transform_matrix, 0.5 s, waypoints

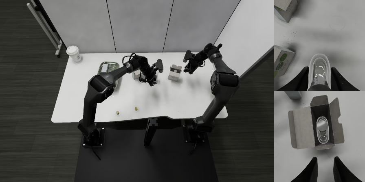R 391 -299 149, 19 36 -91, 89 -45 1, 21. L 302 -75 158, 2 -45 -89, -100 -6 1, 28. Camera -197 49 934, 48 -1 -88, -3 -100 -1
right matrix: 0.409 0.893 0.189 0.391 0.817 -0.450 0.359 -0.299 0.406 0.008 -0.914 0.149; gripper: 0.021
left matrix: 0.059 -0.998 0.015 0.302 -0.891 -0.059 -0.449 -0.075 0.449 0.013 -0.893 0.158; gripper: 0.028

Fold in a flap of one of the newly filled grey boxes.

right matrix: 0.401 0.897 0.186 0.390 0.821 -0.442 0.362 -0.299 0.406 0.007 -0.914 0.151; gripper: 0.020
left matrix: 0.244 -0.962 0.121 0.376 -0.857 -0.272 -0.438 -0.022 0.454 0.003 -0.891 0.171; gripper: 0.018
